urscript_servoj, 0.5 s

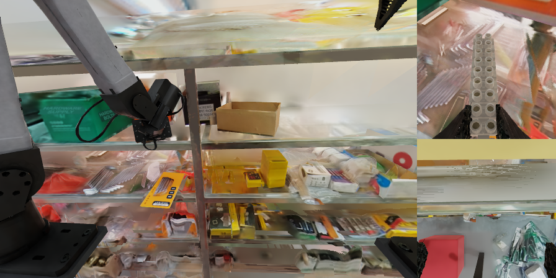R joints -14 76 100 -84 -7 -12, 276 -352 273, 50 1 -87, 1 -100 -1, 94. L joints -29 98 33 19 -50 -37, 362 254 7, 76 44 -47, 50 -87 -2, 21. Camera -147 10 190, 93 9 -36, 8 -100 -4
servoj([-0.2369, 1.3344, 1.7427, -1.4690, -0.1231, -0.2139]) # right
rq_move(0) # right
servoj([-0.5067, 1.7154, 0.5790, 0.3387, -0.8750, -0.6469]) # left
rq_move(199) # left

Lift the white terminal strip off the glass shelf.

servoj([-0.2152, 1.1804, 1.5478, -1.3365, -0.3146, -0.3602]) # right
rq_move(92) # right
servoj([-0.5624, 1.5355, 0.4360, 0.4503, -0.7850, -0.4605]) # left
rq_move(255) # left
